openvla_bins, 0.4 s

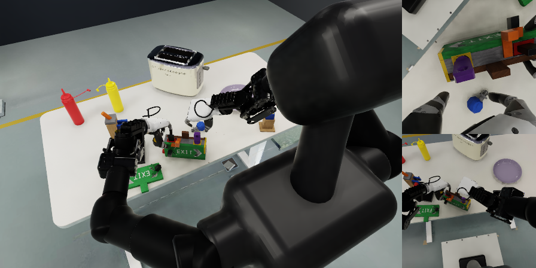R -9 -22 926, -8 61 79, -94 -30 14, 49, tips -21 109 187, -20 176 203, -34 117 152, -55 123 145, -76 129 139. L -123 27 956, 46 66 60, 22 -74 64, 46, tips 20 124 171, 22 204 183, 30 145 130, 52 150 125, 74 154 119. Camera 811, 0 -66 -75

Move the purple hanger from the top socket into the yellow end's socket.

124 145 109 170 124 81 151 128 128 128 128 128 128 128 128 128 128 128 128 128 128 128 128 128 128 128 128 128 0 128 128 128 128 128 128 128 128 128 128 128 128 128 128 128
